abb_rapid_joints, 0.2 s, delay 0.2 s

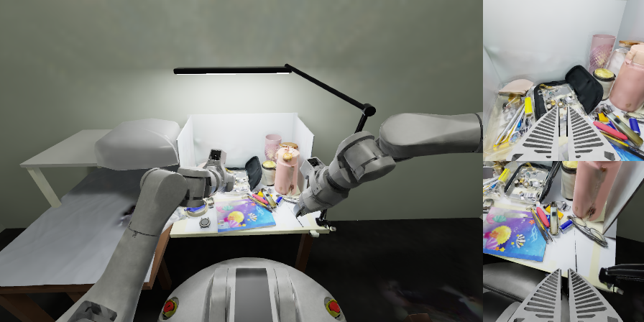R joints 40 -68 -126 -130 129 -29 -48, 348 -165 83, 43 14 -89, 31 -95 0, 11. L joints 58 11 15 -125 -40 72 31, 502 75 124, 83 -19 -52, -22 -97 0, 13. Base. Camera -127 24 567, 86 1 -51, 0 -100 -1
T_ROB_R: MoveAbsJ [40.4,-67.7,-125.7,-130.1,129.1,-29.3,-47.9], vmax, fine, tool0;
T_ROB_R: g_MoveTo 11.1;
T_ROB_L: MoveAbsJ [58.1,11.0,14.9,-124.8,-39.7,72.1,31.0], vmax, fine, tool0;
T_ROB_L: g_MoveTo 13.0;
Set_base [0.0,0.0,0.0];

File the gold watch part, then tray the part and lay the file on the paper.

Stop;
